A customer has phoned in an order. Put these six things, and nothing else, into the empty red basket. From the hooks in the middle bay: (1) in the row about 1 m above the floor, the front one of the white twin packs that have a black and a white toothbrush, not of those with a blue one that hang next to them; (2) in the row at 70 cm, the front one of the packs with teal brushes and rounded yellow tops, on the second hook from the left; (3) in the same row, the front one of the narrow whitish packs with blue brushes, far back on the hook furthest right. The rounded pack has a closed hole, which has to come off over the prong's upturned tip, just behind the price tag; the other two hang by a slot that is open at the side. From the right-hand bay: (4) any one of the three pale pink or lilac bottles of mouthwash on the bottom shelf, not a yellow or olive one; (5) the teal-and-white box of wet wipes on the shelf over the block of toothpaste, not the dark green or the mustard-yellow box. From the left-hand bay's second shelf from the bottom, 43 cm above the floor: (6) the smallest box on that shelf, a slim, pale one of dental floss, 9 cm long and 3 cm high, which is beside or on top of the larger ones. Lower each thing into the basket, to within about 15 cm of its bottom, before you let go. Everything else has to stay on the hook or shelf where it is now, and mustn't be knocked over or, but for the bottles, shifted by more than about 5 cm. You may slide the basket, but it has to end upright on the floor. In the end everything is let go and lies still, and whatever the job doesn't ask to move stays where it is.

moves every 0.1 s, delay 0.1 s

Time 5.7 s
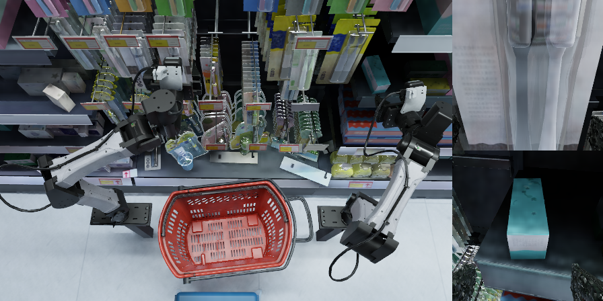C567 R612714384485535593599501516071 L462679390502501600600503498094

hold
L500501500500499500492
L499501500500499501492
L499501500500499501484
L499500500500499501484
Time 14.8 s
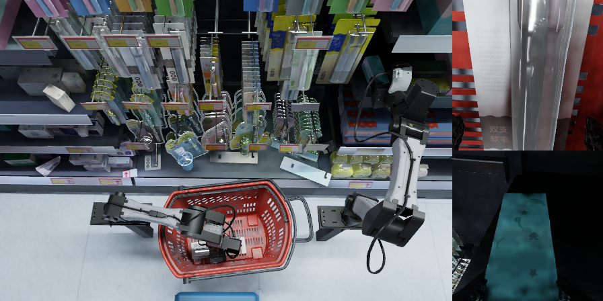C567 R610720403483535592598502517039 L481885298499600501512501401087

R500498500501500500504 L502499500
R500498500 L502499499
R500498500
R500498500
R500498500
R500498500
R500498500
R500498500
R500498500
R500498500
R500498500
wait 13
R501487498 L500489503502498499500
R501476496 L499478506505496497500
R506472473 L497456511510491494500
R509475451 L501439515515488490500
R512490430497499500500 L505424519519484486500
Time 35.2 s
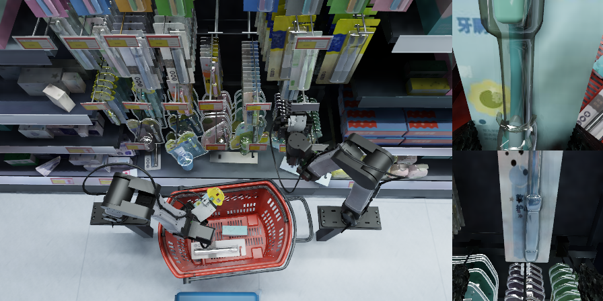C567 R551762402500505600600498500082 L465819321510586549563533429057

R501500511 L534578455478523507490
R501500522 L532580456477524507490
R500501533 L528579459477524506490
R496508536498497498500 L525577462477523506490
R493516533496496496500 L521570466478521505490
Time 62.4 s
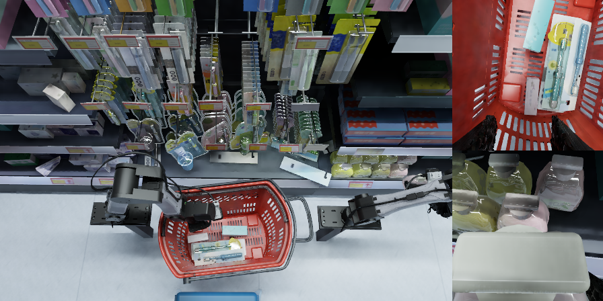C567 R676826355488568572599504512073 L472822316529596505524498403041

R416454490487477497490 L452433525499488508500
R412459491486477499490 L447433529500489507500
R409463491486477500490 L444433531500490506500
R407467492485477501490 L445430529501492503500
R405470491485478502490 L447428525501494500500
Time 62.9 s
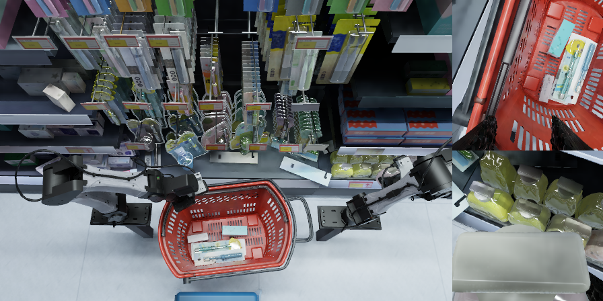C567 R643810356472579554591504541073 L461792331533593514542499409041

R408474490485480503490 L448434517501496499500
R411477488484482504490 L450441510500498500500
R418481485484485505490 L457453502499500501500
R425483483485488505490 L464460498499501500500
R433485479485491504490 L473471494499502500500
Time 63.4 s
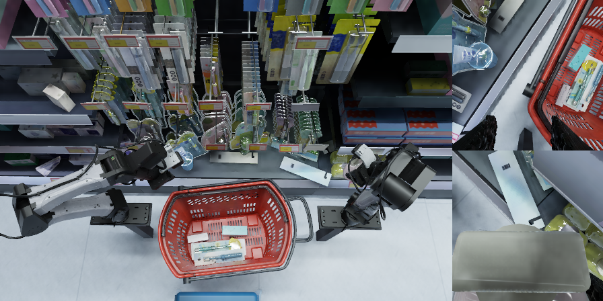C567 R608800358458586530571510570073 L446765344538589525553501415041

R437486477486492503490 L479476492499502499500
R442486476487493502490 L488485491498503499500
R445486475487493502490 L493490491498503499500
R448487474487494501490 L497493492498503499500
R450486475488493500490 L499493493498503498500
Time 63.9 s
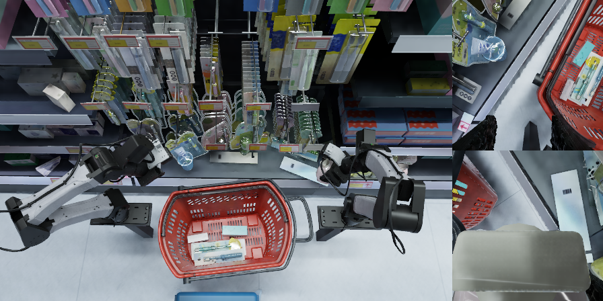C567 R581795352452587509552520583073 L439759344537589526553502415041

R450484477491493499490 L500492494498502497500
R449481482494493499490 L500492494499502497500
R444482484496492499490 L501493495499502497500
R440484485498492499490 L500495496
R433494482498491497490 L500498498
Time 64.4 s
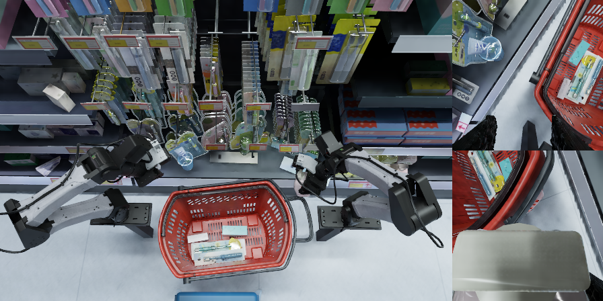C567 R560792339455588485532532589073 L439758342539589524552500414041

R427500480500491498490
R423513478503491498490
R422524477506491499490
R429540479509492500490
R434551481511492501490
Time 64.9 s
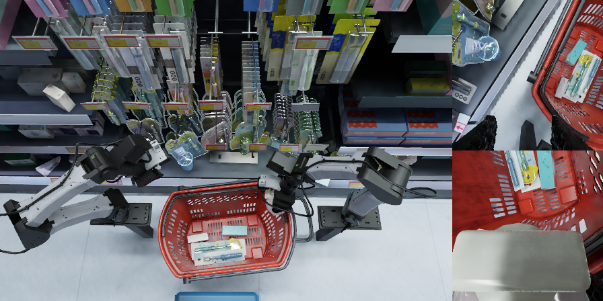C567 R536800324472591470515534593073 L439757342540589523551499414041

R447562486513493502490
R453569489514492502490
R464574495516492504490
R471577498516492504490
R478578500517492505490
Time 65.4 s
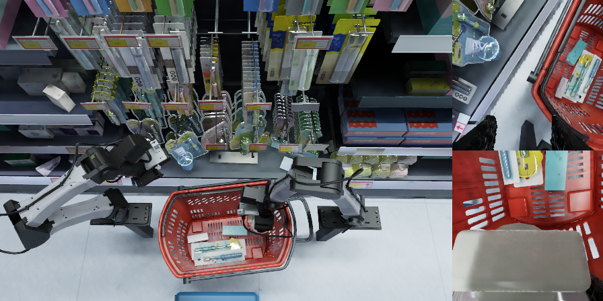C567 R526831313488596476503524597073 L439757342540589523551499414041

R481578501516492506490
R482571501515493507490
R483564502514494507490
R483551503513495508490
R483543503511496507490
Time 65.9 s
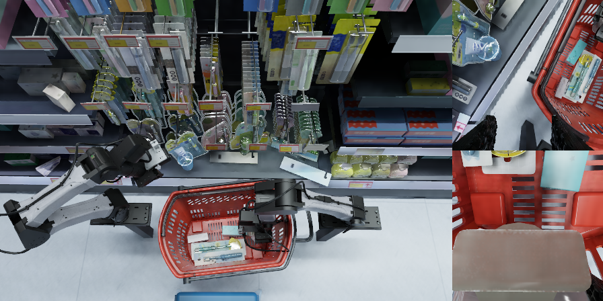C567 R528864310495599489491511599073 L439757342540589523551499414041

R486531504509497507490
R488524505508498505490
R490513506507500505490
R489506506505500504490
R490501506504501504490
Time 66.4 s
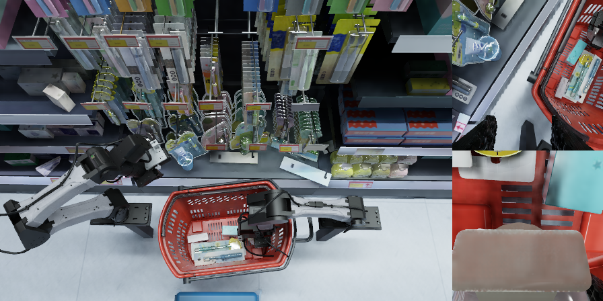C567 R527876309493600495487504599073 L439757342540589523551499414041

R491500506504501503490
R492500506504501503490
R493500506504500502490
R494500505503500502490
R496500503
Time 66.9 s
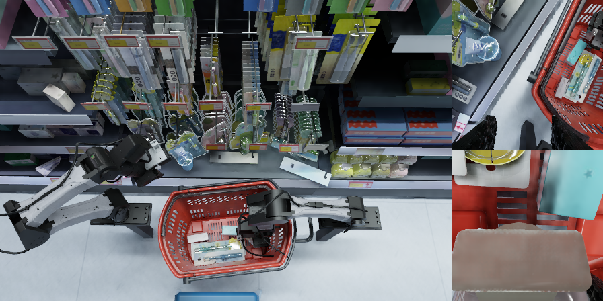C567 R526876310491600497487502599073 L439757342540589523551499414041

R499501502
hold
hold
hold
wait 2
R500500500500500500519
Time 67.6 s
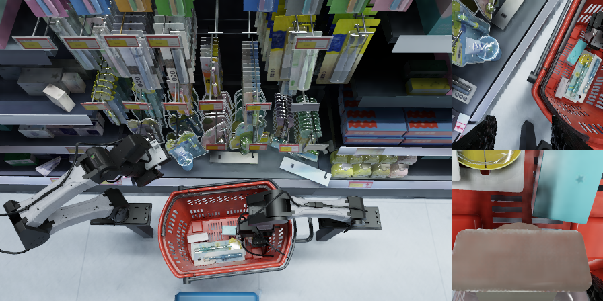C567 R525876310490600499487500599073 L439757342540589523551499414041

R500500500500500500519
R500500500500500500514
hold
hold
hold
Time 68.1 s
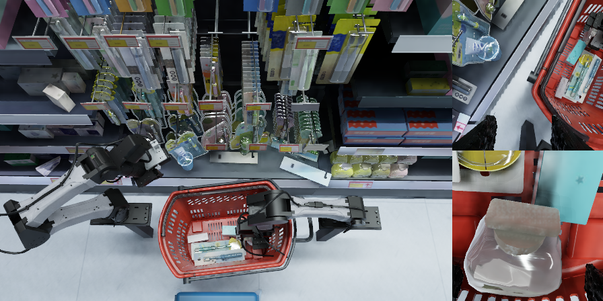C567 R525876310490599499487500599091 L439757342540589523551499414041

R498488500
R497476499500501499500
R496452500500503500500
R492428500500504501500
R493408501499506504500
R496401503499507505500
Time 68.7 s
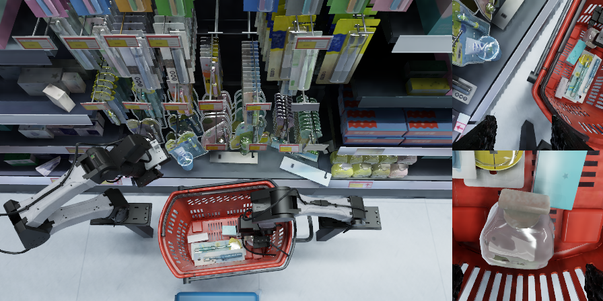C567 R524863310489599499489500599091 L439757342540589523551499414041

R507402505499507505500
R515406506499508505500
R521412507499508505500
R523416508499509505500
R523426508500508505500
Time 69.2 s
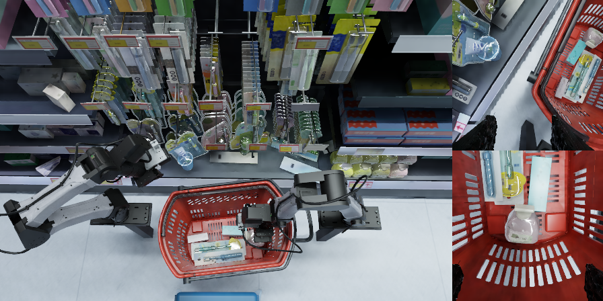C567 R522824310474596498494500600091 L439757342540589523551499414041

R525435508500508504500
R527449507500507503500
R527458507500506502500
R525470506500505500500
R521477506500504499500
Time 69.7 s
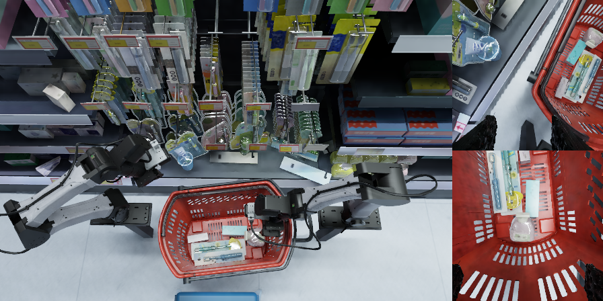C567 R525799311462592500500500600091 L439757342540589523551499414041

R517488505500504498500
R514494505500503498500
R510496505500503499500
R507496504
R506495504
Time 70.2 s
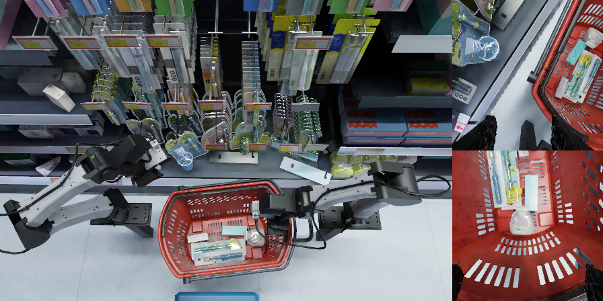C567 R529796312464593500502500600091 L439757342540589523551499414041

R505495504
R504496504
R504499502
R503501501
hold
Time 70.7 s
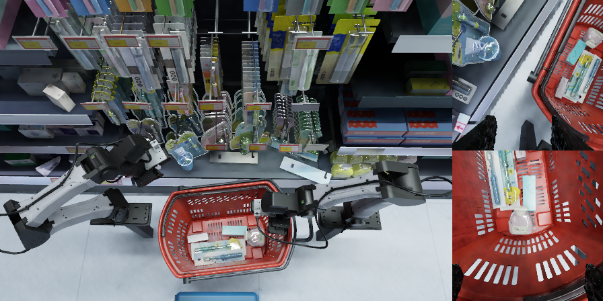C567 R530795313463593501504500600091 L439757342540589523551499414041

hold
hold
hold
hold
hold
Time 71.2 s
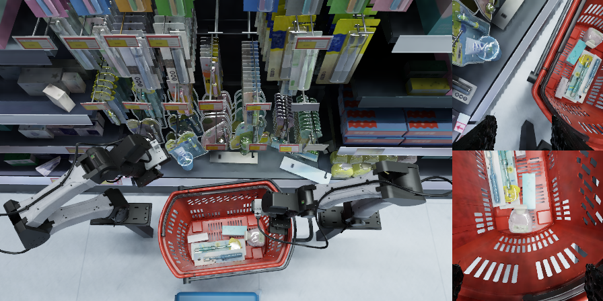C567 R530795313463593501504500600091 L439757342540589523551499414041

hold
hold
hold
hold
hold
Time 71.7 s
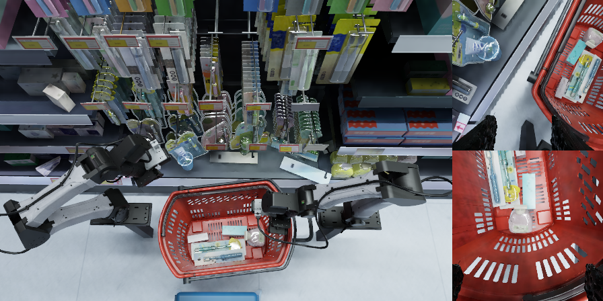C567 R530795313463593501504500600091 L439757342540589523551499414041

hold
hold
hold
hold
hold
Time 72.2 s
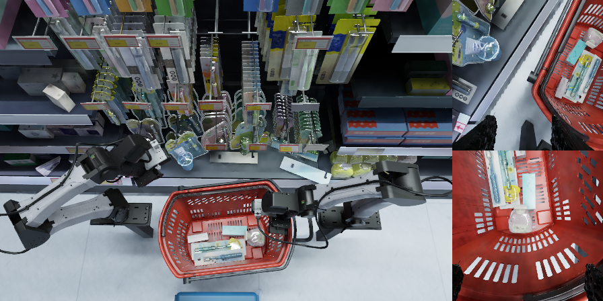C567 R530795313463593501504500600091 L439757342540589523551499414041

done
